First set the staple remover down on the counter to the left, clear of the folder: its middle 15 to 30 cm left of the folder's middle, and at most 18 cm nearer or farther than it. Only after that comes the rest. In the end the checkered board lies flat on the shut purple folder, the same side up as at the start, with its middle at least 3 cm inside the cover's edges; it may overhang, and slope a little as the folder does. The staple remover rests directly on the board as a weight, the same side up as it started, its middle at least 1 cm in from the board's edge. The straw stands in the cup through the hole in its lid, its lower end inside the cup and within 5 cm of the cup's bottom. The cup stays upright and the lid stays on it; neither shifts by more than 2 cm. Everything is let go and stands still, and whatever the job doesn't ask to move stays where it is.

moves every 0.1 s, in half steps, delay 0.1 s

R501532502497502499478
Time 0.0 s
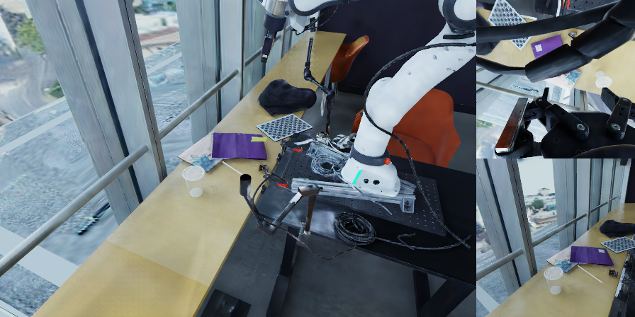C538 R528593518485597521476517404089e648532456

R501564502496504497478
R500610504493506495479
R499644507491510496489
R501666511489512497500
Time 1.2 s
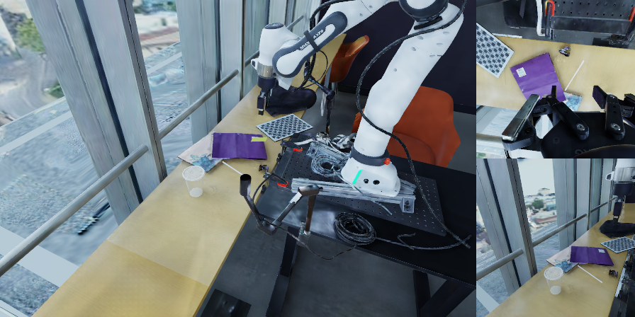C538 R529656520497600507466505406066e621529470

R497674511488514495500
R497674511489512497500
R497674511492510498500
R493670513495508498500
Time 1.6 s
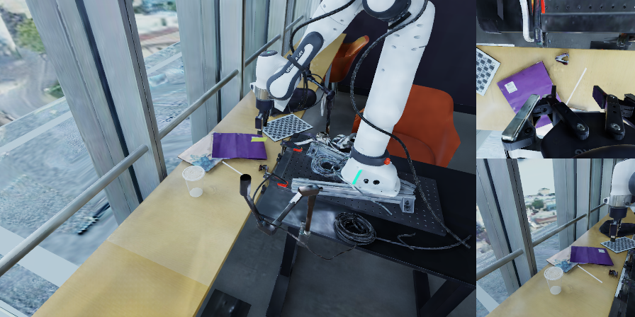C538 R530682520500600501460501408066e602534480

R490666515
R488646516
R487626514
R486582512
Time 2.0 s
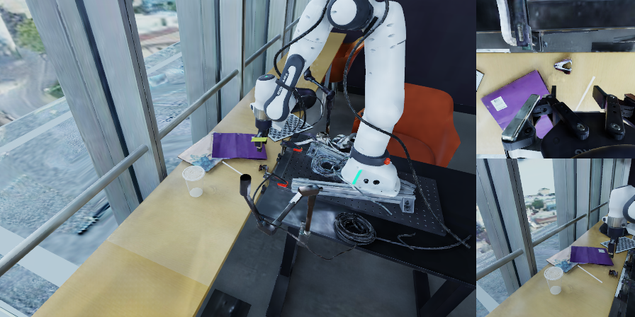C538 R531704521501600500458501409066e585543488

R486544512
R485514511
R487498510
R490492506
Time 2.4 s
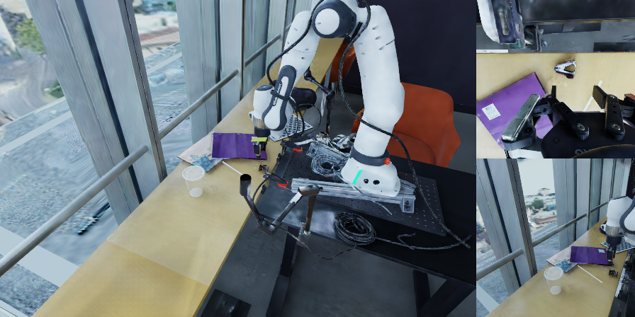C538 R530710521502600500458501409066e579549492

R493494504
R497494502
R498496501
R498496501
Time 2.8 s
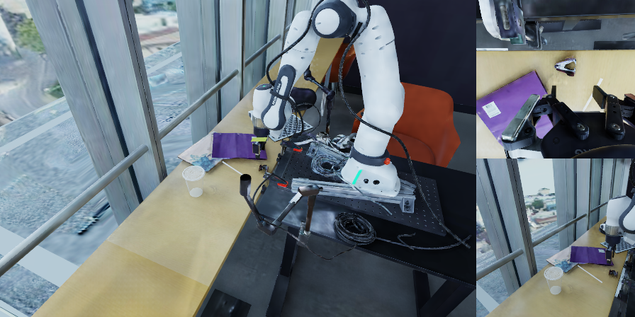C538 R529710522501600500458501409066e579549492

R497496499
R497496499
R497496499
R497496499
R498496501
R500496500
R500496500
R500496500
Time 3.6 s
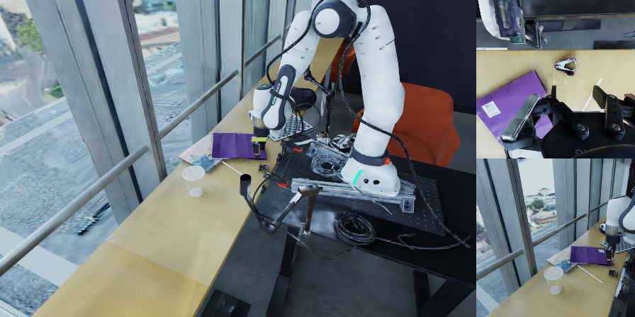C538 R529710522501600500458500409066e579549492

R500496500
R500496500
R502500499500514500500
R504502500501528497500
R506508499503550496500
R508512498503564494500
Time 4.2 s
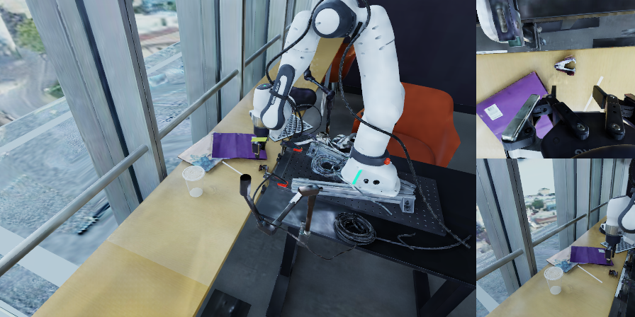C538 R529710522500600500449500414066e579549492

R509518495502572492500
R510522494503578489500
R511524496503580489500
R511524499502580487500
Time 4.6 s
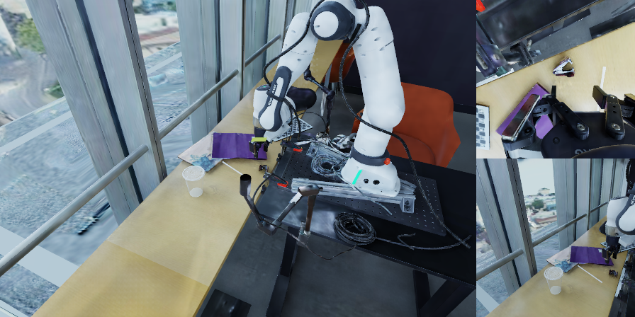C538 R530712522501600500421501439066e576550489

R512524500502580487500
R510524501502582487500
R510524501502582487500
R510524501499582487500
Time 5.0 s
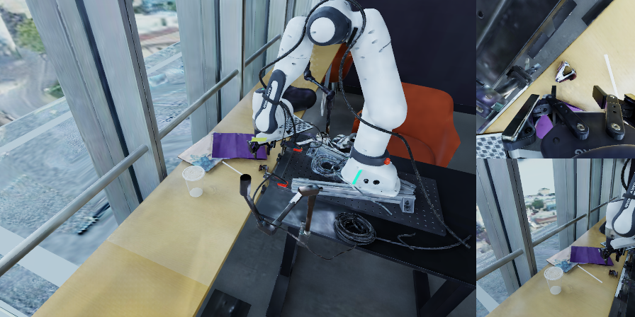C538 R532714522504600499403504475066e573552486

R511524499499582487500
R510522501499582487500
R509522500502580487500
R509522500502578487500
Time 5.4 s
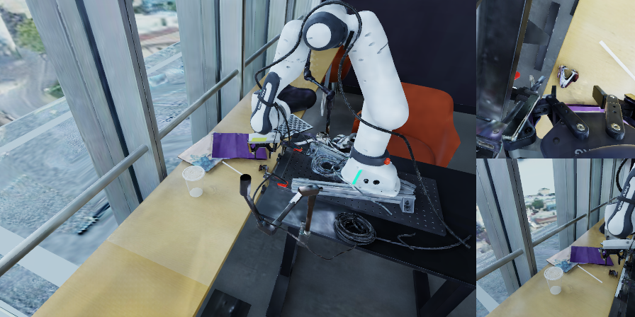C538 R533717522507600497401507515066e569555484

R511530496500566488500
R513536495500556488500
R519550494500538491500
R522560490500524491500
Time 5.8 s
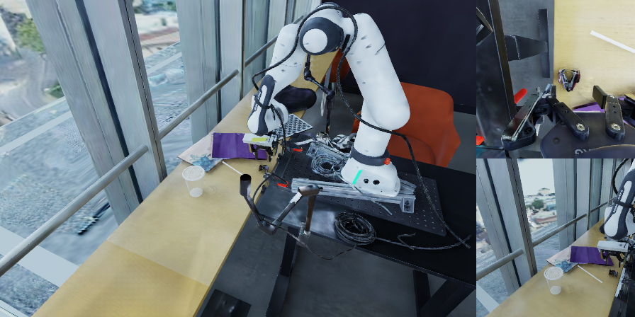C538 R534720522508600495409510541066e567557483

R516562491501514493500
R506558494502508495500
R500554500501506497500
R496550505
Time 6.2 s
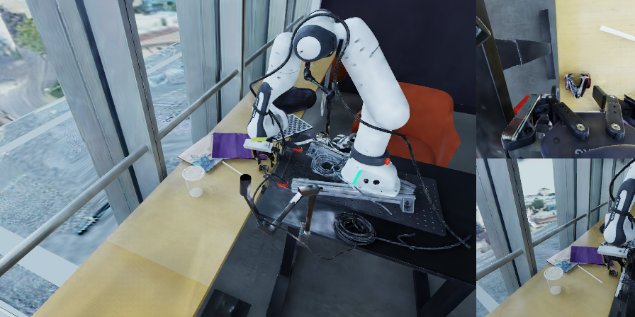C538 R537728520511599494412513546066e563563485

R496536505
R497524506
R496514505
R495508503
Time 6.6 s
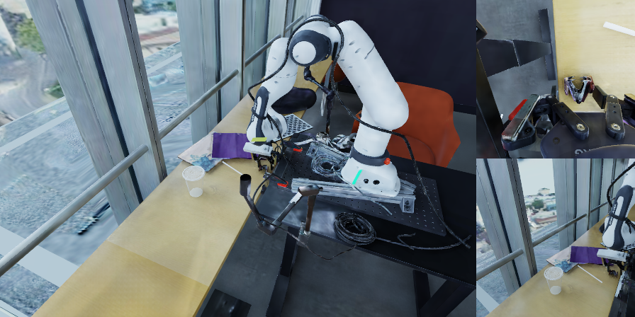C538 R537732520511599493413513547066e561566486

R497506502
R498508501
R498508501
R500508500
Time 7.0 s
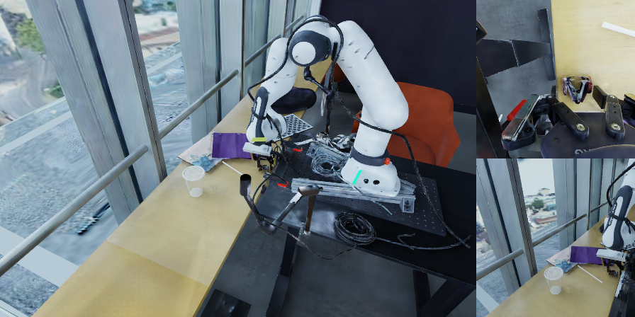C538 R537732521511599493413513547066e561566486

R501506502
R501506502
R501506502
R501506502
R501506502
R498504501
R498504501
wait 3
